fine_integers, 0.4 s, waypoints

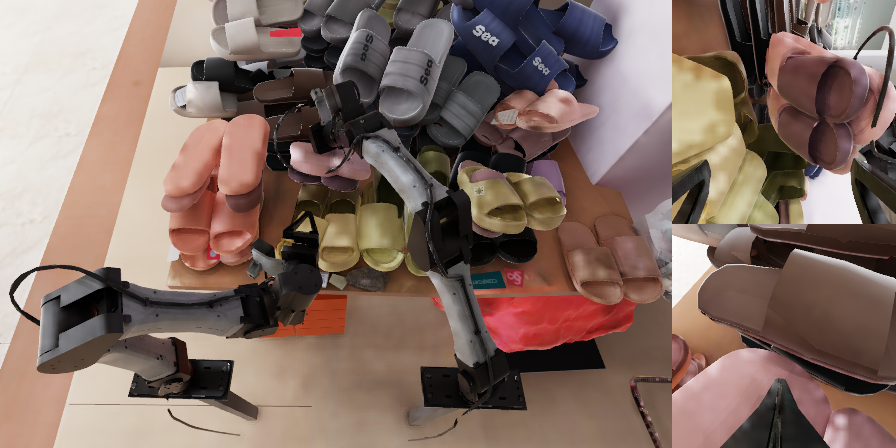R 538 40 182, 56 48 -67, 55 -83 -14, 0. L 259 42 190, 98 -10 -17, 17 -2 99, 98. Camera -134 -35 881, 52 3 -86, 3 -100 -1
53779,3950,18179,-25018,-6687,-10292,0,25860,4232,18955,13932,12481,10549,9778

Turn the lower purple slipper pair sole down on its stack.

53806,3682,18059,-25204,-6621,-10299,0,27763,3163,21944,14974,12900,10328,9784
